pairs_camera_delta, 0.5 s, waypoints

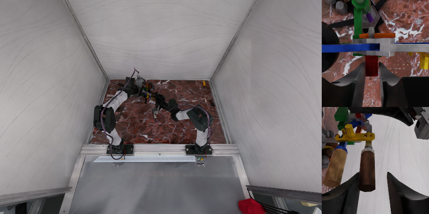R -44 -89 960, -84 -47 27, -1 -49 -87, 38. L -182 -117 1012, 36 -18 92, 85 48 -24, 16. Camera 964, 1 -51 -86

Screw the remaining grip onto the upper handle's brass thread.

R: position x=+0 y=+9 z=+6 rotation rx=-0.1 ry=+1.1 rz=-0.7 grip=+1 | L: position x=+0 y=+0 z=+0 rotation rx=+0.0 ry=-0.1 rz=+0.0 grip=-16
